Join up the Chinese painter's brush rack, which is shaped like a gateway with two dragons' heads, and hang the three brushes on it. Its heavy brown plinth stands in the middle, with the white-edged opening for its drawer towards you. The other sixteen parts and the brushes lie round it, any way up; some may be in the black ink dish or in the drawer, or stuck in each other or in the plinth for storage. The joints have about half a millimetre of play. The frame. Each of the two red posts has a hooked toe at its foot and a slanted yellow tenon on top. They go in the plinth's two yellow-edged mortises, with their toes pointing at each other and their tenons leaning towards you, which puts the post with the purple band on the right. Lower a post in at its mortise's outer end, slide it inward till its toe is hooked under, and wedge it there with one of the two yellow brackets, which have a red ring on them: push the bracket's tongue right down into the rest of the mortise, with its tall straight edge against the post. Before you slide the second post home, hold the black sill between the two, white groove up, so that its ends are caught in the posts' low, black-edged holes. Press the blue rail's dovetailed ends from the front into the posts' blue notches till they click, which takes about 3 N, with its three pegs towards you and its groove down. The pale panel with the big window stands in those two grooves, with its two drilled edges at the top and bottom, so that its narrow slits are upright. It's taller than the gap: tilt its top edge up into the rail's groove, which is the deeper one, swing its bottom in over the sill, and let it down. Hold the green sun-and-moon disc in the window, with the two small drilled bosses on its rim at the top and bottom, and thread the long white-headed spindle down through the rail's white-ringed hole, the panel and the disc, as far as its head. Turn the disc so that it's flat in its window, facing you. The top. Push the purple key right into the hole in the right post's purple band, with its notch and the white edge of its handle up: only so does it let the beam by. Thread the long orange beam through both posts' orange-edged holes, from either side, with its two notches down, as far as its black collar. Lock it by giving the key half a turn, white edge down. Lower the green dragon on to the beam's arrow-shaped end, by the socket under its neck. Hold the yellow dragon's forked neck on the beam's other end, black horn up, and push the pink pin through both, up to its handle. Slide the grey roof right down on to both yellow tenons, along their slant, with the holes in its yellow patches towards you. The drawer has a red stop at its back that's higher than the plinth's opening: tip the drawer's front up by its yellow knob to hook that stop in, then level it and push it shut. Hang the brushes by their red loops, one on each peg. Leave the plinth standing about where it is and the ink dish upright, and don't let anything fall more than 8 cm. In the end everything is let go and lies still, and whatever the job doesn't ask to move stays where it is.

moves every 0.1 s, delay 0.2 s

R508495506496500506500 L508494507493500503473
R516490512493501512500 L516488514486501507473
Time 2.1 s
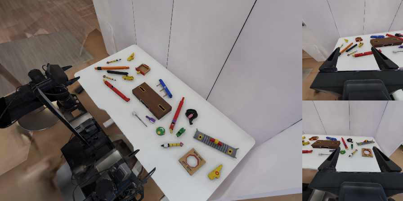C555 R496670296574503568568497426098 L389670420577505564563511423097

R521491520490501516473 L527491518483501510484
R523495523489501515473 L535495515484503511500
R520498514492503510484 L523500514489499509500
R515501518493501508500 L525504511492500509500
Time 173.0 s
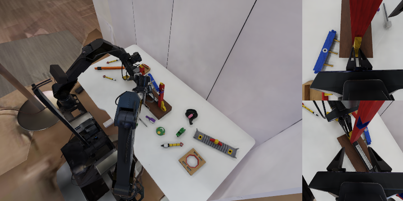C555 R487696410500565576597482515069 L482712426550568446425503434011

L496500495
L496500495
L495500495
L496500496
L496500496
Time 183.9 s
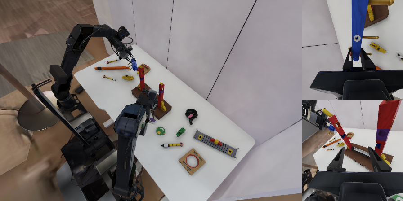C555 R497680389513521597591536480069 L469685453559578480421549463023

R507488483503504505500 L494495475497498504490
R508483477504504508500 L494499470496495507490
R509477473505505508500 L494498461496496508490
R507484482503504504500 L497496473498499504490
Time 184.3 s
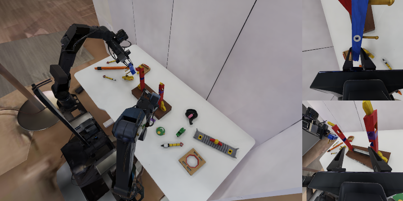C555 R499675382516516597586546478069 L466684442553582478419540457023

R507485481501502503500 L497498475499498505490
R508484476499502505500 L497503471498494508490
R511477471499503506500 L498504460497495509490
R507481481501502503500 L499501472498498505490
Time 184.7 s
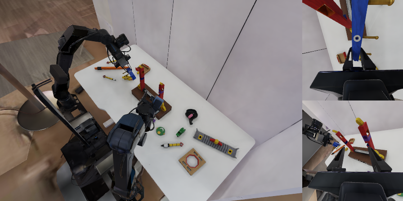C555 R501669374519517597581553475069 L465685431546586478419530450023

R508482480498501500500 L501502475499497505490
R509483475494499500500 L502505472499493508490
R513473469494500499500 L503508462499494510490
R513474470493500497500 L505510461499494510490
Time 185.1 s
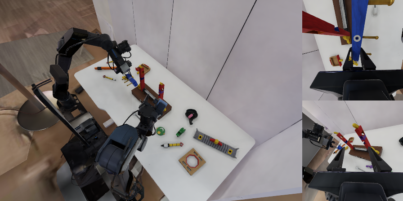C555 R503664366517523596579554473069 L466687419539590479420521443023

R513480471491499496500 L507512464499493510490
R512484475491498496500 L508511467499494509490
R512487477491498495500 L509512468500493510490
R512491479490498494500 L511514469500492510490
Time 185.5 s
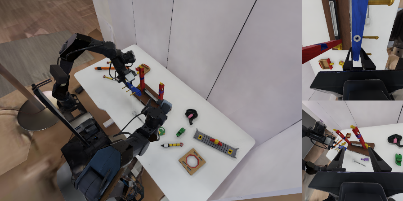C555 R507657355515534593583547469069 L467692405527595481425508435023

R511493481491498495500 L512513471500494509490
R511496481489497494500 L507508484500497505490
R513499479486497493500 L504501495
R514501478485497492500 L501497501
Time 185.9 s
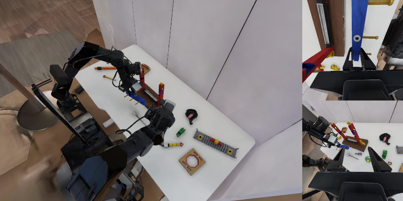C555 R510656347513547587588534468069 L471698395516597483430499429023

R514502479485496491500 L501496502
R510503488491498495500 L501496502
R510504491492499496500 L501496502
R509507489490498495500 L501497502
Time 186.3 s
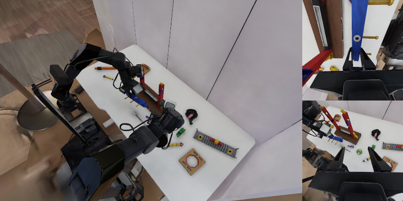C555 R514656340514560579593518469069 L471698394516597483430499429023

R509507489490498495500 L501498501
R507507492493498496500
R505507495495499497500
R504508496496499498500
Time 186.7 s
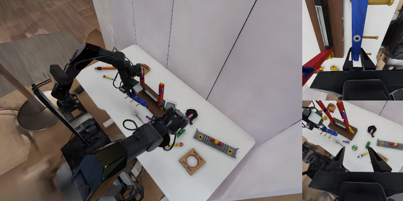C555 R516659336516568572596507472069 L471697395516597483430499428023

R503508497496499498500
R503509496495499498500
R503509496495498498500
R502506498497499499500
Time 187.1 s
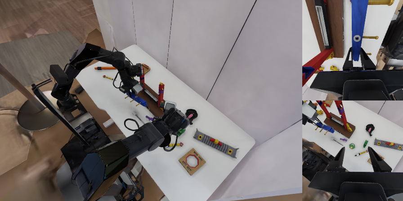C555 R517661335518571568596502473069 L471697395517597483430499428023

R501504499
R500502499
R500502499
hold
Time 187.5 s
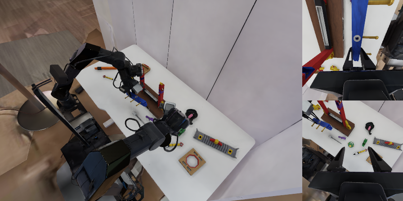C555 R518662334517572567597500475069 L471697395517597483430500428023

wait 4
R495497504499500496500 L501497507505501498490
R490495507498499491500 L502494514510501495490
R481498514496497486473 L503493517514502493490
R478503517495496483473 L501494517516502493490
R474508521494495483483 L501495514516502494490
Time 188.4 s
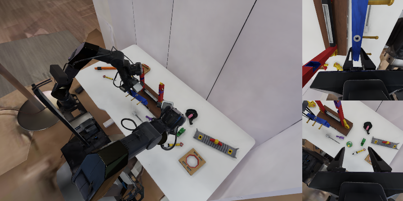C555 R516662336527573562595488472059 L472695400522597495431512429023

R474511521494495484500 L501493509516502494490
R473513522494495484500 L499488505516502493490
R474514521493495484500 L497485503515503493490
R475515520493495486500 L487479505511502496490
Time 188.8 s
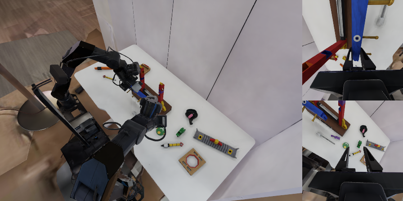C555 R509665343544569558590462477043 L473692406531593518433535435023

R478514519493496487500 L479475509506501498490
R482511515495497490500 L479476509504501499490
R483511514495496490500 L477479513498500500490
R484511514495497489500 L473483515493500503490
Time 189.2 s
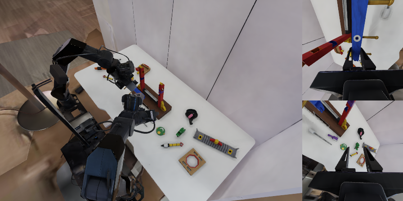C555 R502669350555564554581444484043 L468683408536590526433544440023

R484512514494497490500 L472484517492499504490
R481512517494497487500 L473486519489499504490
R479512521494497484500 L472490522486499505490
R483510516495497491500 L482493519491498503490
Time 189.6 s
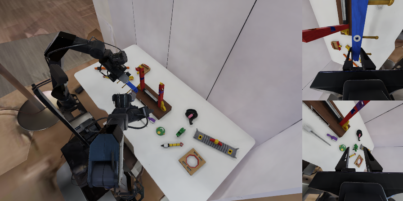C555 R497672354565557550570430489043 L457678413531594515430533436023

R484511515495497491500 L485500519491498504490
R483510517495498486500 L483507518486500506490
R477516522493497483500 L479517526485497508490
R477519523491496483500 L481525527485497508490
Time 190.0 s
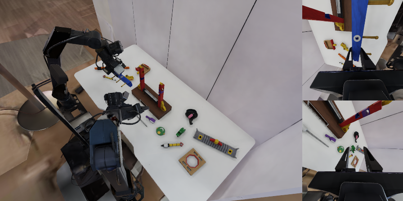C555 R491676360573548548557418495043 L450676419525597500429518432023

R485511516495497490500 L488519516490498506490
R485511515496498490500 L492523511494498504490
R484510518495498486500 L495529507495500503490
R478517523493497484500 L495523505496500503490
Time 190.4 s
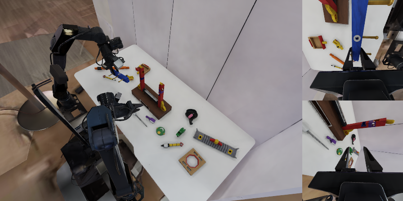C555 R486680366580537546541409503043 L445683427519597487431504428023

R479519523492498483500 L496513502497500502490
R480517523493498483500 L499503499
R481516522493497484500
R487512515496498490500
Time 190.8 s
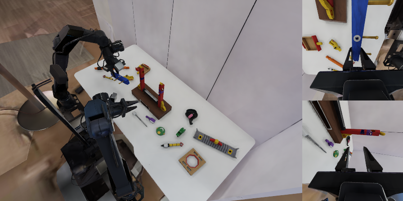C555 R479686374586521545517402513043 L444689428517597484431500428023

R490510512497499492500
R491509512497499491500
R491508512498499493500
R493510509497499494500
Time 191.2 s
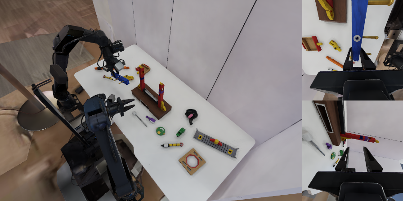C555 R475689380588511546502402519043 L444689428517597483431500428023

R495507505498499496500
R498506504500499497500
R500505505498499496500
R501506505499500497500
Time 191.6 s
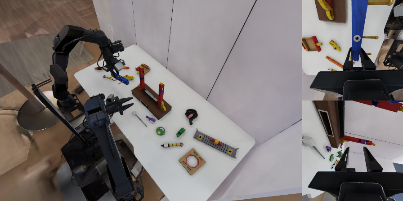C555 R473691383588506547495403522043 L444689428517597483431500428023

R502506505499501497500
R502505506499500496500
R502505504
R502506501
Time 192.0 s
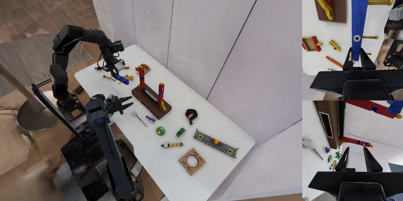C555 R472692385588502548489404525043 L444689428517597483431500428023

R501503500
hold
hold
hold
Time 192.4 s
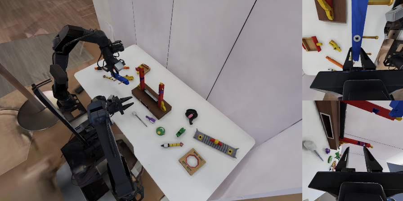C555 R473693385588502548489404524043 L444689428517597483431500428023

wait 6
R493498508
R486496516
R483494521
R484495522
R483496521
R483496521
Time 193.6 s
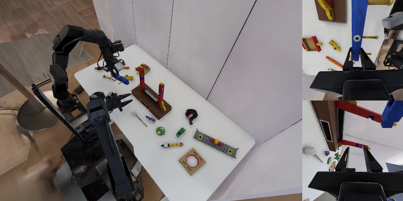C555 R469692392588502547489404525043 L444689428517597483431500428023

R483496521
R483496521
R483496520
R483496520
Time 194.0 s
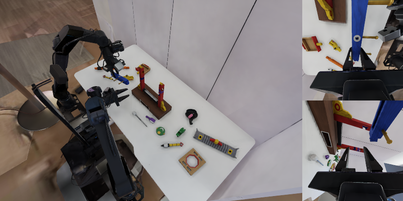C555 R464690400588502547489404525043 L444689428517597483431500428023

R482496521
R483496521
R483496521501499501500
R483494521
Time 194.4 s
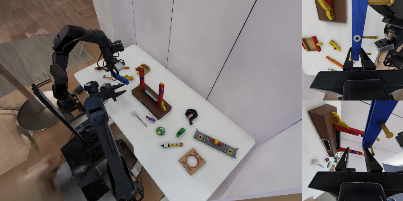C555 R459689408588502547488404526043 L444689428517597483431500428023

R482494520
R482494520
R484497520
R486498518
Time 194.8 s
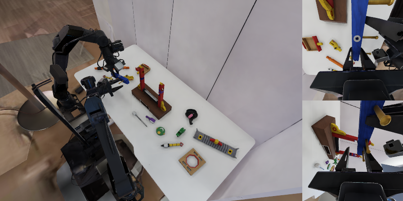C555 R453687415588501547488404524042 L444689429518597483431500428022

R489498513
R498499508
R504500506
R506499505
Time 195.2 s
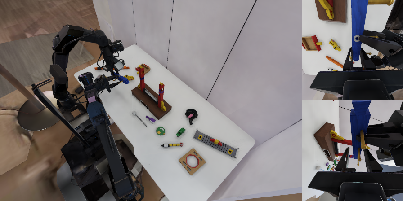C555 R450686420588501547488404524042 L444689429517597483431500428022

R505499504
R507500503
R506501503
R507500504
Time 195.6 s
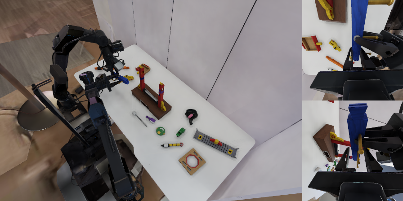C555 R451686422588502548489403524042 L444689428517597483431500428022

R505500503
R503501501501499500460
R500500500500499500460
R500499500500499500472
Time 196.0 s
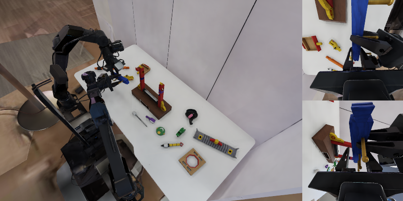C555 R453687423588502548489403524029 L444689428517597483431499428022

R500499500500500500474
R500499500500500500474
R499500500500500500474
hold
